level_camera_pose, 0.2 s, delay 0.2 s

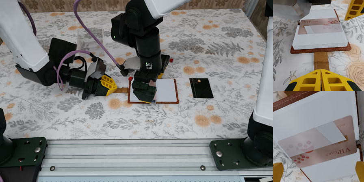R 43 423 363, 13 99 -2, 37 -3 93, 93. L -85 444 377, 93 37 -3, -5 4 -100, 0. Camera 457, -2 77 63, 100 2 0
R511606341513599498537497593093 L479611344593537497495504400000

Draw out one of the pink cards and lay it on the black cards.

R510605342510599503502497600093 L477613343591541496496499400000
